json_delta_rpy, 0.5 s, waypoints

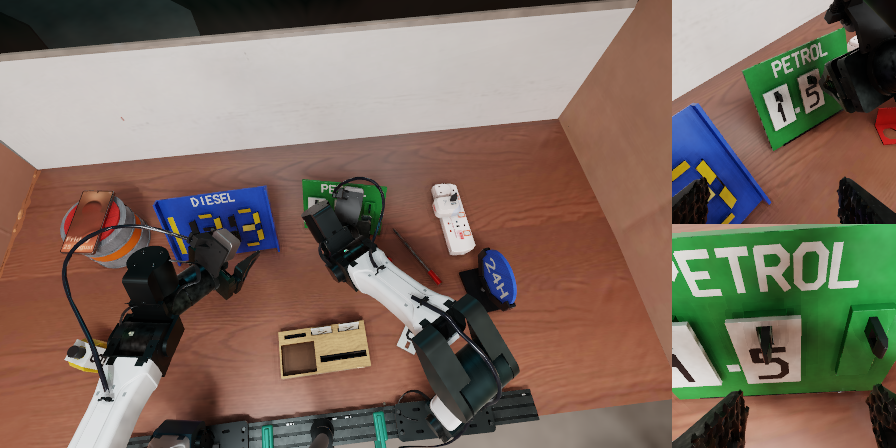R 430 -105 132, 73 -20 -65, -23 -97 3, 58. L 337 112 246, 67 -64 -37, -71 -70 -8, 58. Camera 49 -50 878, 45 -3 -89, -10 -99 -2

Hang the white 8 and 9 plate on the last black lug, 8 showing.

{"right": {"position": {"x": -128.9, "y": -62.4, "z": -40.1}, "rotation": {"roll": 9.5, "pitch": 25.9, "yaw": -7.1}, "grip": 0.70}, "left": {"position": {"x": 0.0, "y": 0.0, "z": -0.1}, "rotation": {"roll": 0.0, "pitch": 0.1, "yaw": 0.1}, "grip": 0.61}}
